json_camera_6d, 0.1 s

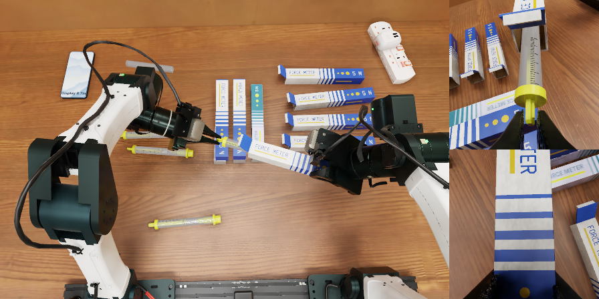R 197 39 664, -48 14 87, 31 -90 31, 32. L -24 -24 707, 91 29 30, -27 96 -13, 10. Camera 801, -1 -34 -94
{"right": {"position": [0.197, 0.039, 0.664], "rotation": [-0.823, -0.416, -0.386, 0.309, -0.899, 0.312], "gripper": 0.032}, "left": {"position": [-0.024, -0.024, 0.707], "rotation": [0.325, -0.038, -0.945, -0.266, 0.955, -0.130], "gripper": 0.010}}

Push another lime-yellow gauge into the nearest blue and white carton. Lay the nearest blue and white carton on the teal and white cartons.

{"right": {"position": [0.197, 0.039, 0.664], "rotation": [-0.823, -0.416, -0.386, 0.308, -0.899, 0.311], "gripper": 0.029}, "left": {"position": [-0.023, -0.024, 0.708], "rotation": [0.325, -0.023, -0.945, -0.265, 0.958, -0.115], "gripper": 0.004}}
